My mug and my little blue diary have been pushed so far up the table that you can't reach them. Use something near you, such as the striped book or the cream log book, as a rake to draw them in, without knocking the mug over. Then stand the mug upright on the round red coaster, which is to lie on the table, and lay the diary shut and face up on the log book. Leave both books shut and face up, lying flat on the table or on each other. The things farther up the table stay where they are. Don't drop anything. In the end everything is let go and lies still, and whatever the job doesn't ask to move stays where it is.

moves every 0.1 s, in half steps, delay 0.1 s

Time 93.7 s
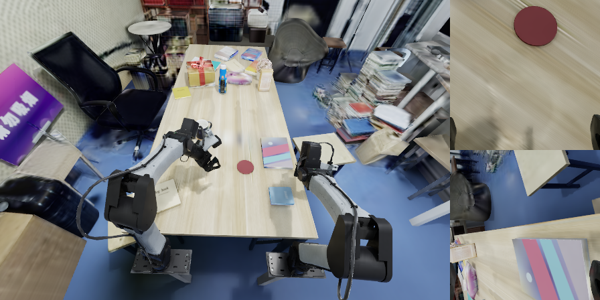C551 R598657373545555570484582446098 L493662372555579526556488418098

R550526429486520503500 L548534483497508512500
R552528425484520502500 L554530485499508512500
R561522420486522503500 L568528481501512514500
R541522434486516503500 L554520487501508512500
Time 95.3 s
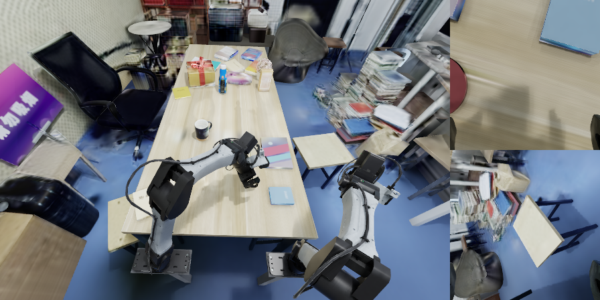C551 R637643340571555544462582457098 L536673357546589507527494404098

R511518475491502507500 L559512492505510509500
R493532491489496509500 L563512490505512511500
R489536493489496509500 L580514486507514511500
R489536493489496509500 L560514488507512509500
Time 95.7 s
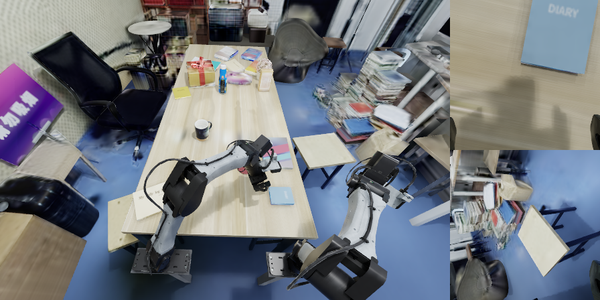C551 R641640337573554541462583459098 L547675354542590503520494402098

R489536491489498509500 L557514490507512509500
R489536491489498509500 L559512492505512511500
R493532493491498507500 L569514493507514509500
R494528495493498507500 L560516488507514509500
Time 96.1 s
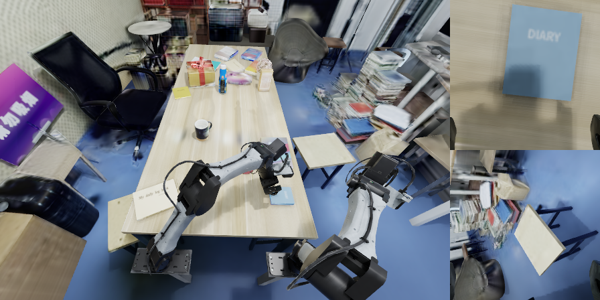C551 R640641336572556541461581457098 L557677351539592500513495401098

R494526495493500505500 L545522491507512507500
R496522496495500506500 L536522498508510505500
R496516498 L528524501508508505500
R498510498 L522524500507508507500
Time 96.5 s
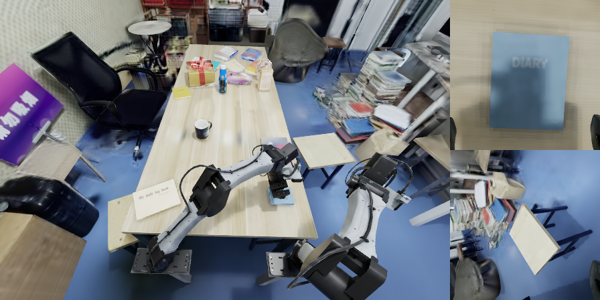C551 R640643336570559540459579455098 L566680349537593498507496400098

R500506500 L518522498505508507500
L518518498506508505500
L518516500506506505500
L516516500506506505500
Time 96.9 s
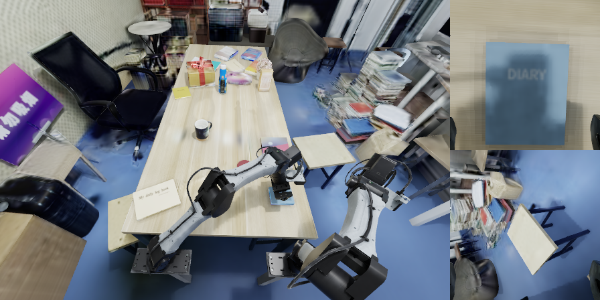C551 R640644336570559540459579455098 L568682348535594497504496400098

L516518498506506505500
L512516497506506505500
L508514499506504505500
L504510502506504503500
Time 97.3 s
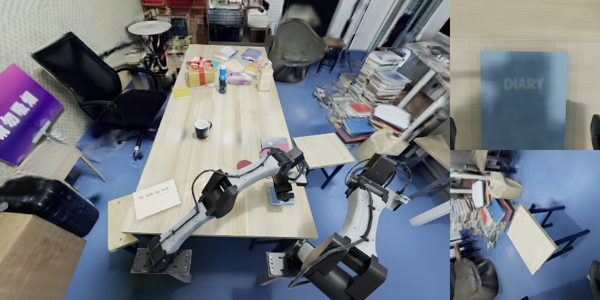C551 R640644336570559540459579454098 L570684348534594497503496400098

L502508504506504503500
L502508502506504503500
L502508502506502503500
L502508502506502503500
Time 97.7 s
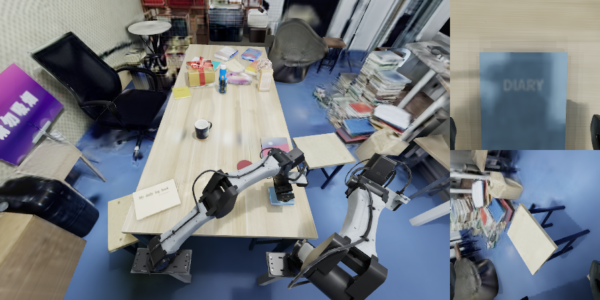C551 R640644336570559540459579454098 L571684348534594497502496400098

L502506502
L500506500
L500504502
hold
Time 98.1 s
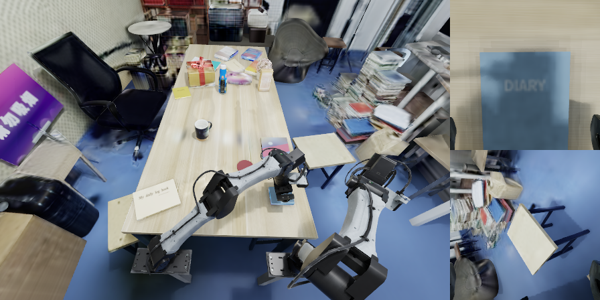C551 R640644336570559540459579454098 L571684348533594499501499400098

hold
hold
L495516493
L491528489498502500500
L482538484
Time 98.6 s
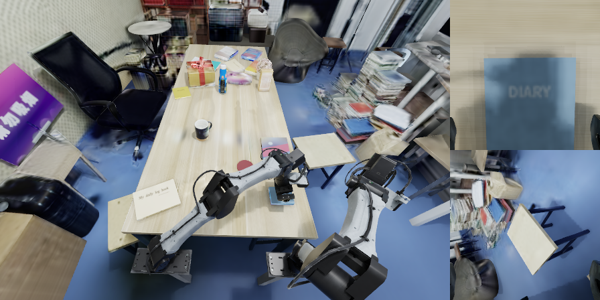C551 R640644336570559540459579455098 L571688348534594500501499400098

L489512489
L499490494503502494500
L501480494503502494500
L499476494503502494500
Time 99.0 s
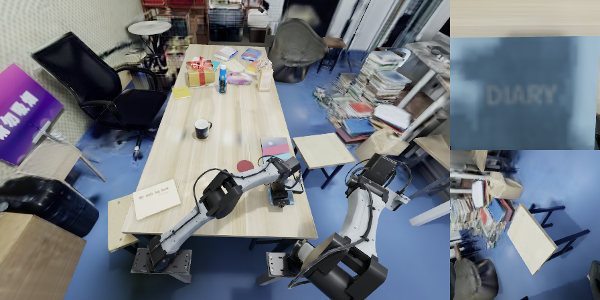C551 R640644336570559540459579455098 L570697347531595498501498400098

L497476494
L499480494
L500484496
L504490498
